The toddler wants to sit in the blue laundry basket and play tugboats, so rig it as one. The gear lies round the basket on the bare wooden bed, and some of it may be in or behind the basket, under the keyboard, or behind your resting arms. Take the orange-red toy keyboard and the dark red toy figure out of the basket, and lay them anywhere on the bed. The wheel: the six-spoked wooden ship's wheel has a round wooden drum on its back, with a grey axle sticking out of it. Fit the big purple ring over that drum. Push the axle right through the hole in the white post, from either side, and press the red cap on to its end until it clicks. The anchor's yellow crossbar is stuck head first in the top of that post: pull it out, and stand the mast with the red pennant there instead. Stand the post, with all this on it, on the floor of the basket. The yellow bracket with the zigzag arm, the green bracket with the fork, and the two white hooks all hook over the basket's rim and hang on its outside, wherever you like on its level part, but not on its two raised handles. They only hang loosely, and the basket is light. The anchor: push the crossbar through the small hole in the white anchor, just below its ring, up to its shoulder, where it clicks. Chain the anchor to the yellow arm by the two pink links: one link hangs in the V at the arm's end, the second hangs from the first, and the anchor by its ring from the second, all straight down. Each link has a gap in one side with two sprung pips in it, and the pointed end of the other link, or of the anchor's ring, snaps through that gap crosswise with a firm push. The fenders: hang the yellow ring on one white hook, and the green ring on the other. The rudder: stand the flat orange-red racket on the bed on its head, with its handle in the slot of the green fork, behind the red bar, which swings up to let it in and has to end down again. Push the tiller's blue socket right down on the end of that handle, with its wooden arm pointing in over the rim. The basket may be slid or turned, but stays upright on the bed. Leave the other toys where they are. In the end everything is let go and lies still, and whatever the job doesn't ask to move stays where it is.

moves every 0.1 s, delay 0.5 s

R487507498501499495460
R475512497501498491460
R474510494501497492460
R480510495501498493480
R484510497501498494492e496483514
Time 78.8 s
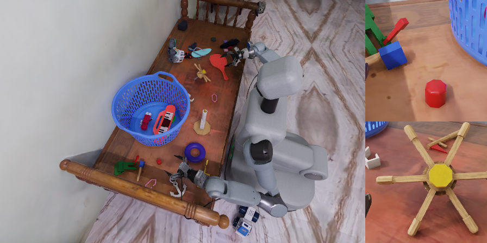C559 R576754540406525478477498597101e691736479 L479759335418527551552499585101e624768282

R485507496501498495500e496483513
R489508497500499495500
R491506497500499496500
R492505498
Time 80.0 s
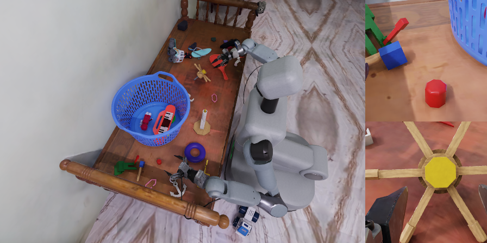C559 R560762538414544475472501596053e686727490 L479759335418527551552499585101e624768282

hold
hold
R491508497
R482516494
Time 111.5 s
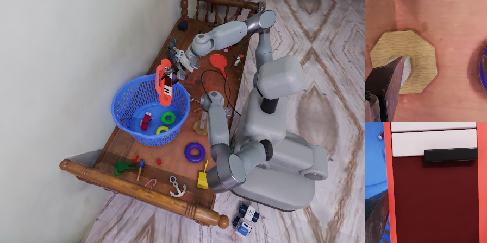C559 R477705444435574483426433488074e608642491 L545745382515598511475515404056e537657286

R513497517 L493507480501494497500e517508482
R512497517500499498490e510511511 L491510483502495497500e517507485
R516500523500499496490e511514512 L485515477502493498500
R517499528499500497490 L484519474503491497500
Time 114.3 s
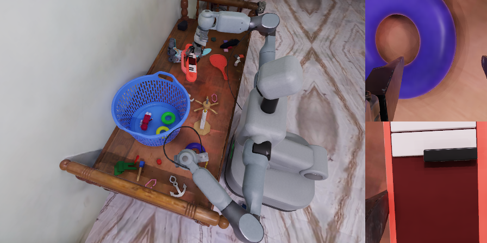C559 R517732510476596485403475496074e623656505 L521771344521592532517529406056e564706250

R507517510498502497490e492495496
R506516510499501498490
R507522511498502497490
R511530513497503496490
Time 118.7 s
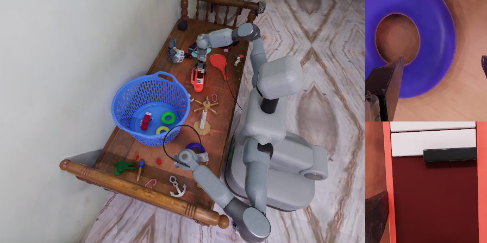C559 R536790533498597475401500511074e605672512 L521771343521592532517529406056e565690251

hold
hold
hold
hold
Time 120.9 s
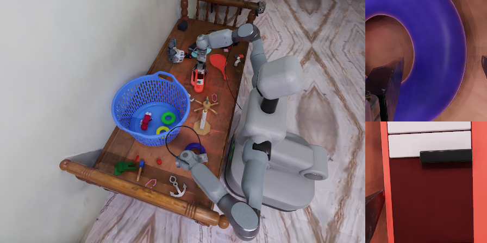C559 R536790533498597474401500510084e606673513 L522787348521592532517529406056e557688255

Le499505500
L500500501500500500460
L500500500500500500460
L500499500500500500460
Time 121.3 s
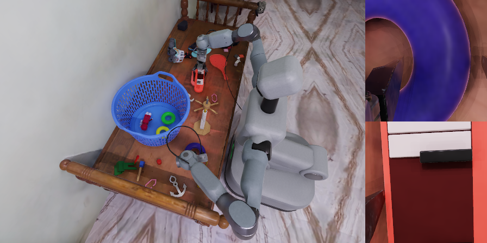C559 R536790533498597474401500510084e606673513 L523790349521592532517529406056e556688255

L500499500500500500461
L500499500500500500461
L500499501500500500461
hold
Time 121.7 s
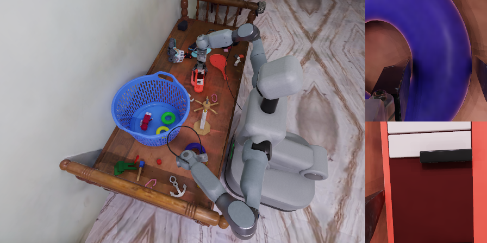C559 R536790533498597474401500510084e606673513 L523790349521592532517529406039e555688255

hold
hold
hold
hold
hold
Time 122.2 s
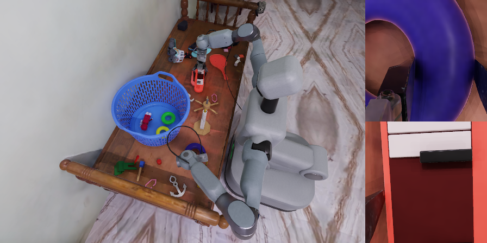C559 R536790533498597474401500510084e606673513 L523790349521592532517529406039e556688255

R500489503 L500480500
R501477506 L500460500
R499470508 L502447503501497503490
R499469509 L507444504501495504490
R499481506 L509451507502495504490
R499493503 L507460505501495504490
L508464505501496503490e521463500
L505476502501498503490e522446503
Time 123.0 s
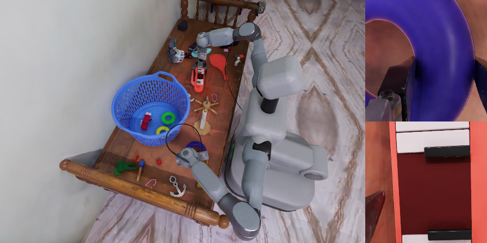C559 R537782535498597474401501510084e608671512 L525774349521592532521528406039e561691253

L505477498499497503490
L509471502500495502490
L507466503500495504490e531461508
L505476502500497503490e528460510
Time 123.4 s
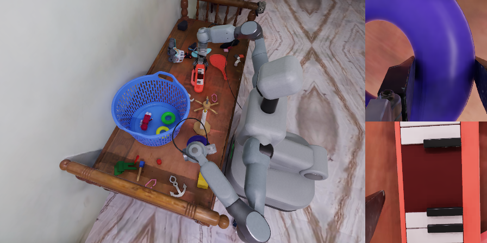C559 R536778536498597474401500510084e609670512 L529759352516592535526531408039e568693250

Re495497498 L506478503499497503490
Re495496497 L509472508500496502490
L509467509500496504490e528469514
L505477506500498503490e526470515
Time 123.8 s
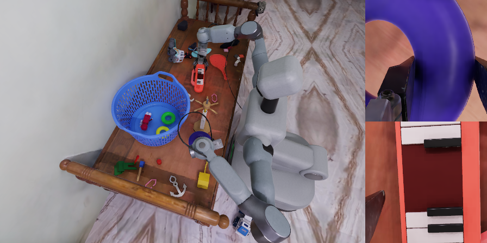C559 R536778536498597474401500510084e609669512 L532746352510593536531532410039e578676253

L506482511499498503490
L509479520499498503490
L510477524499498504490
L507486515e512478516
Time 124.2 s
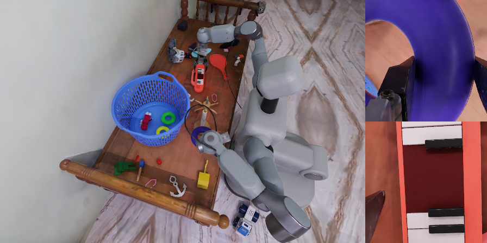C559 R537779536498597474401501510084e608669511 L535736355506593537535533412039e586665256

L506493519498501502490e506475520
L507495528
L508496533498501502490
L505498522
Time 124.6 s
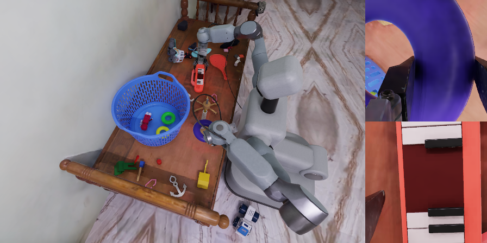C559 R537778536498597474401501510084e608669511 L539727363501593537537534413039e592652264

L505499522499502502490
L506499530499502502490
L508500534499503502490
L505500523e488487519
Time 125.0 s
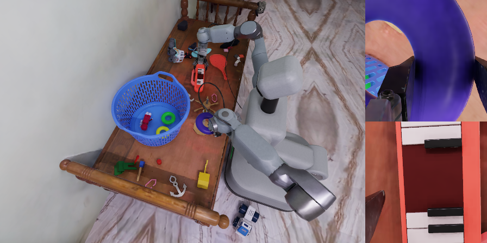C559 R536778536498597474401500510084e608669511 L541725373499594535536533413039e593643272

L505500523499502500490e486489518
L506499532500503500490
L507499536500503501490
L505499524
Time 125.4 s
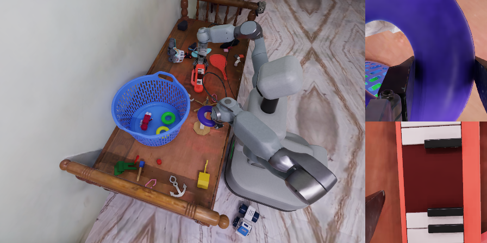C559 R536778536498597474401500510084e608669511 L544725385498594534533533411039e591635282

L505499524501503500490
L506499531501504500490e484491523
L507500535501505500490
L505499525501503500490
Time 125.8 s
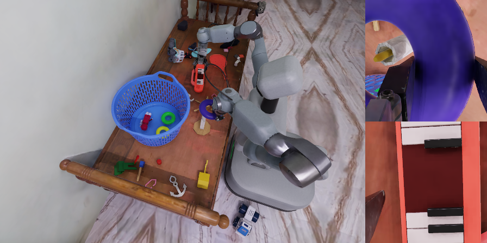C559 R536778536498597474401500510084e608669511 L547725397498594534530533410039e586629292

L503502525501504499490
Re496498498 L503505532501506498490
Re496498498 L504508535501506498490e467498529
L502504524501504499490e471502515
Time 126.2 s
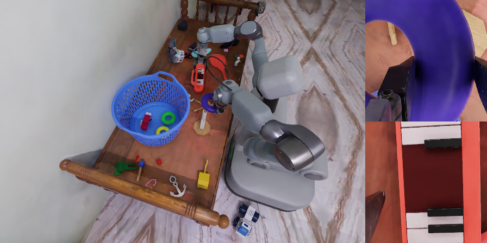C559 R536778536498597474401500510084e608668511 L549725409500594535525534409039e581624304

L501511521500506498490
L497518525500509497490
L496523527499510496490e454511532
L496514519499506497490e460513518
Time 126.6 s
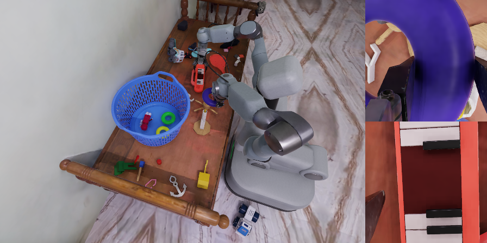C559 R536778536498597474401500510084e607668511 L551728421504593536520534408039e573623315

L496517516499507496490
L492525516499510496490
L490530516498510495490e454526524
L492520511499506497490e459526513
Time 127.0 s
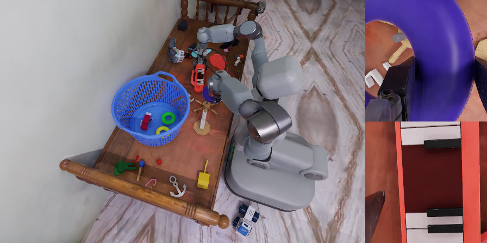C559 R536778536498597474401500510084e607668510 L550734430511593534510533406039e562625323

L495515511500505497490
L494515510499506497490
L494516508499505497490e473523510
L493512506499504498490e473524504
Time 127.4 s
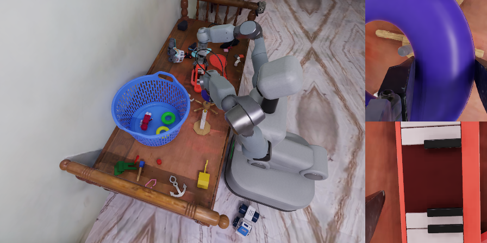C559 R536778536498597474401500510084e607668510 L547744435520594529500530405039e547631333

L497508506500503498490
L497506506500503499490
L497506504e484517501
L496506503500502499490e481520499
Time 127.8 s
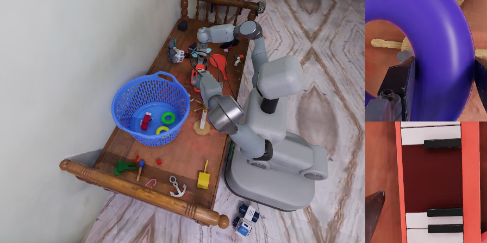C559 R536778536498597474401500510084e607668510 L545751439526593526493529405039e535639338

L498505504
L497505504500502499490
L497504502e489514501
L498502501e490512498
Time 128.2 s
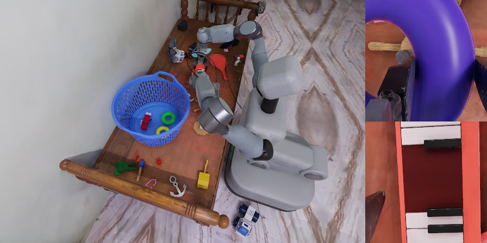C559 R536778536498597474401500510084e607668510 L544754441528593524490528405039e528646340

hold
L498499500
L497499499
L498499500
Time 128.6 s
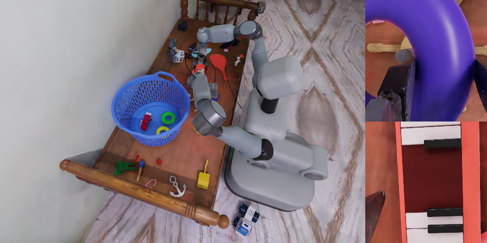C559 R536778536498597474401500510084e607668510 L544756442530592523488528405039e524651340

L498500500
L498500500
hold
hold
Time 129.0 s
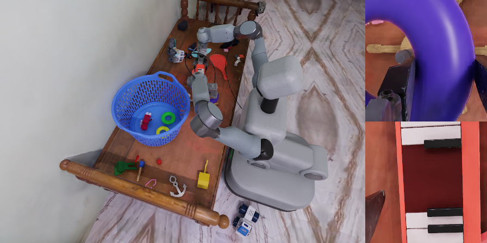C559 R536778536498597474401500510084e607668510 L544756442531592524488529405039e522653340

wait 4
L499511499
L500523499
L502530498
L503528498e484524503
L503518498e484524499
L505513499497500499490
L503513500495501500490
L502513501495500501490
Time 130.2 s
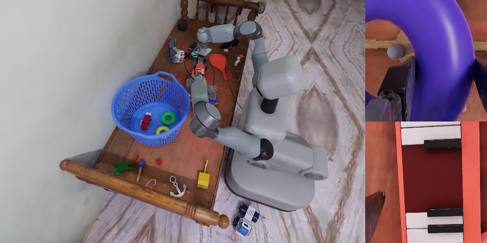C559 R536778536498597474401500510084e607668510 L543763442530592524488529405039e520656341

L501511500496500501490e492517507
L501508500e489521502
L503506502496500499490
L501505501493499500490
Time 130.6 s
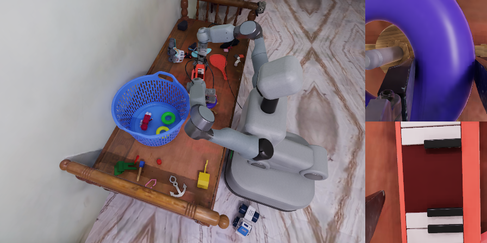C559 R536778536498597474401500510084e607668510 L543770442530593520487525404039e515663343

L501506503492500501490
L499507502492500501490e497517519
L500505501494500501490e493520511
L502502503
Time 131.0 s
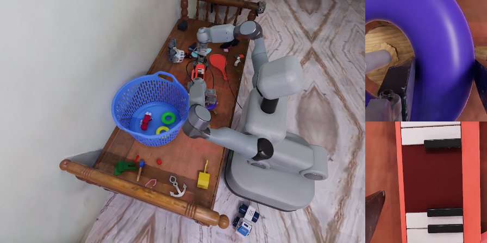C559 R536778536498597474401500510084e607668510 L543774441529595514487519403039e514668348

L502500503
L501500501500500500514
L501500500500500500509
L501500500500500500507
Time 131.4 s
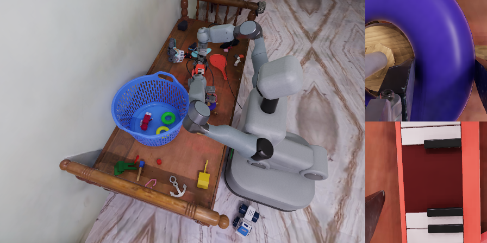C559 R536778536498597474401500510084e607668510 L543777441527596504487507401039e514671354

hold
hold
hold
hold
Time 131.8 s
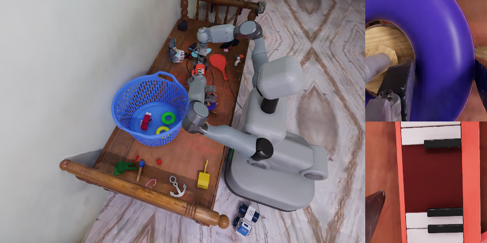C559 R536778536498597474401500510084e607668510 L543777442528596504487507401047e513673355

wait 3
R497499485498505500460 L498489500
R494498470496509501460 L494478499
R494498466496509502460 L491474501
R495498465496509502469 L490474501
R494497463495510502481 L491474500
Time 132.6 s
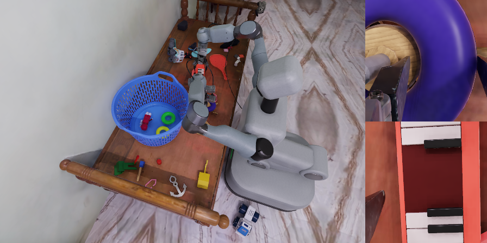C559 R536778536498597474401500510084e608667510 L543777442528596504487507401047e513672354

R494497461495510502491 L490473501e502492492
R497499474497506501500 L493482501
R497499473497506501500 L496492501
R494498468496509501500 L498498500
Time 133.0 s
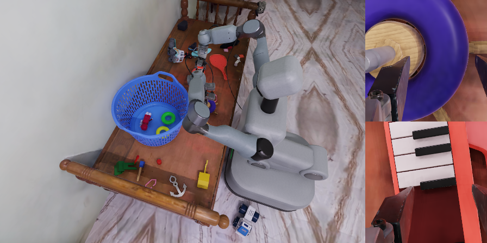C559 R533777522490595470404499527030e613665510 L541767441528596503487507401047e514669352

R495497461495510501500 L499499500
R497498473497506501500e513503502
R498498473497506501500e514505503
R494497468496509502500 Le503493500
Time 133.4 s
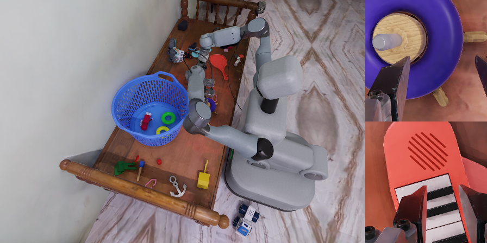C559 R531776510484593466408498539024e619664510 L540762441528596504487507401047e514667351

R494496463495509502500 L499499500e504493500
R497498473497506501500 L498499499
R498499477498505501500
R497499479497506501500
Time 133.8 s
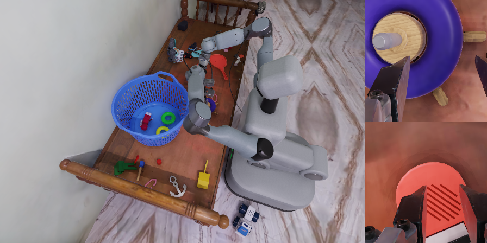C559 R530776500479591465413499549024e623664510 L539762441528596504487507401047e515667351

R499499480497504501500
R498499485498503501500
R498499487499503500500
R499499490499503500500
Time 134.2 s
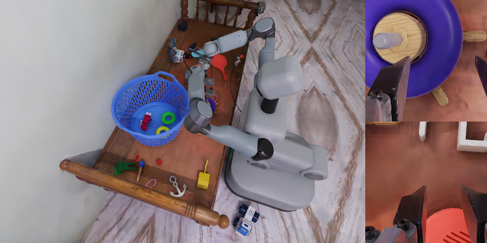C559 R527775489472589463419499559024e627666511 L539761441528596504487507401047e515666351

R499498491e505505502
R499499492499502501500
R498499491
R499499491499502500500
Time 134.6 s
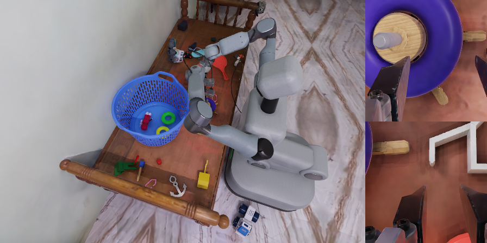C559 R526775483469587462423501563024e630667511 L539761441528596504487507401047e515666351

R499499494
R499499497
hold
hold
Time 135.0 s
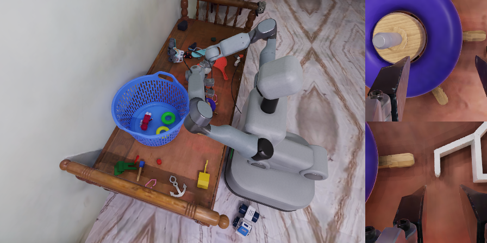C559 R526774480468587462425501566024e631668512 L539761441528596504487507401047e515666351

hold
hold
R498512498
R495524496
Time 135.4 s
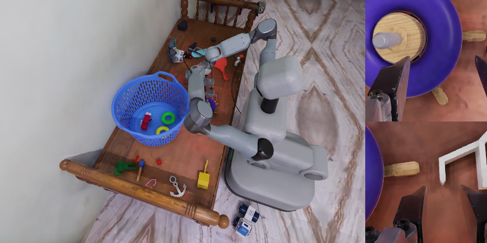C559 R526774478467586462425501567024e630669512 L539761441528596504487507401047e515666351

R495528494
R495523495
R495519495
R497511497
R497508497e495505502
R496508497
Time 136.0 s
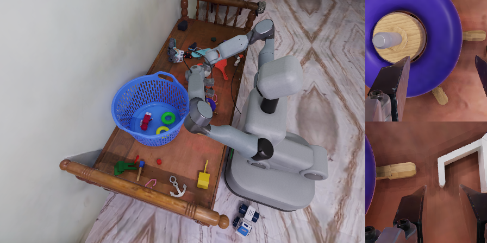C559 R524782476467586462425501567024e626670513 L539761441528596504487507401047e515666351

R497509497
R497507497
R497506497
R497506498
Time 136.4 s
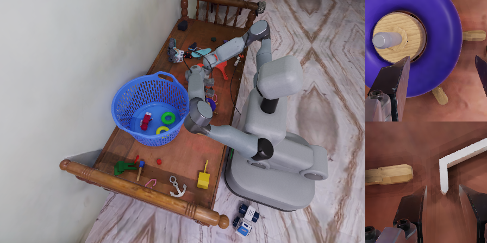C559 R522787475467587462425501567024e621671514 L539761441528596504487507401047e515666351

R497506498
R497505498
R499503499
hold
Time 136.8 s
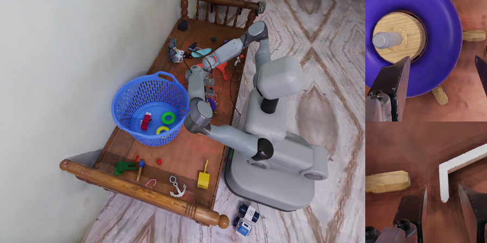C559 R521790474467587462425501567024e619672514 L539761441528596504487507401047e515666351

R499500500500500501476
R499500500500500501476
R500500500499500500486
R501500500500500500495
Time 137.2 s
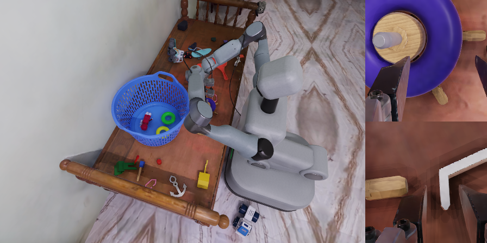C559 R520792473467587462425501567024e617673514 L539761441528596504487507401047e515666351

R500500500500500500495
R501500500500500500495
hold
hold
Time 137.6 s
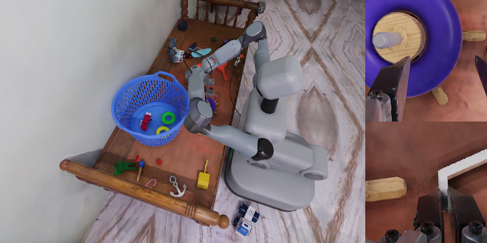C559 R520792473467586462425501567005e617673514 L539761441528596504487507401047e515666350

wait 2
R499481502 L490483497500494498500
R498462503501500500495 L480465495500487497500
R491471513506498503495 L475460497501485498500
R488492521509496504495 L480466497500488498500
R489502525510496503495 L482469497500489497500e508484489
R492501518507498502495 L488479499501493498500e509485494
R492504517507498502495 L485479497500493500500
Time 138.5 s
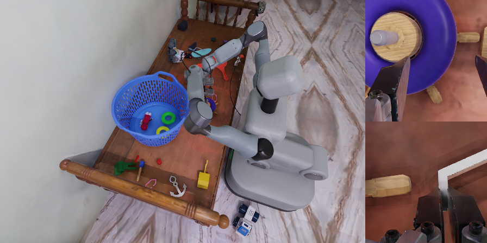C559 R520784474467587464425499566005e619671513 L534753439530595506499507400047e516663347

R489508523510497503495 L485475495499490498500
R487509527511496503495 L480468496500488498500
R492506517507498502495e494503501 L486479498500492499500
R491505518508498502495e495503501 L485481498500492498500e508488496
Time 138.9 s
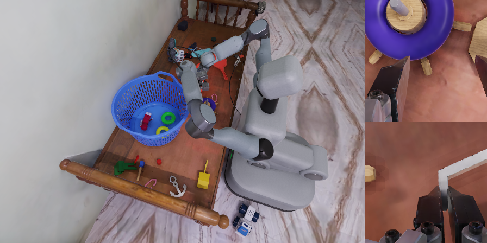C559 R516783482465589471423490562005e618668512 L529742438532594511512507401047e518659341

R487505522510496504495 L481477496500489497500e509487495
R486504525511496504495 L473474495500487498500
R485502526512495504495 L471479495500486497500
R483500527513494504495 L467486495500485497500
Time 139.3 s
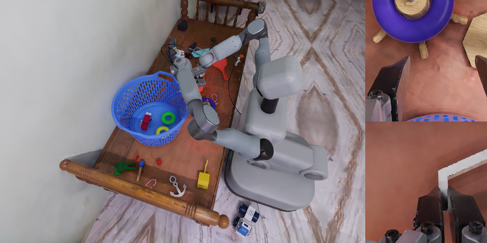C559 R512786491462591482421478557005e615667511 L523732436533593514525506403047e520655338

R486499522510496503495 L472491496500488498500
R487496520509496503495 L471501496500489498500
R486493521511495503495 L469511496500489498500
R484491522511495503495 L466516495500488497500
